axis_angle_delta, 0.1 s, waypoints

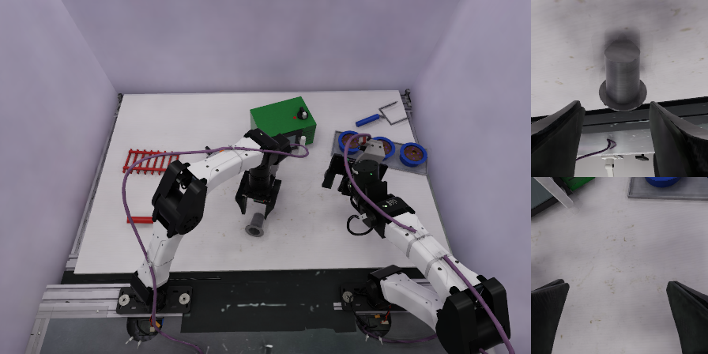R 306 -227 144, 86 2 -51, -11 -97 -22, 92. L 234 29 71, -14 4 -99, -26 -97 0, 63. Camera -168 3 941, 51 0 -86, -1 -100 0

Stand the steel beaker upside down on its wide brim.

right position: 0.0 0.0 0.0
left position: -0.9 -0.2 -0.3; rotation: 0.24 0.91 -0.35 4.3; gripper: 6.2
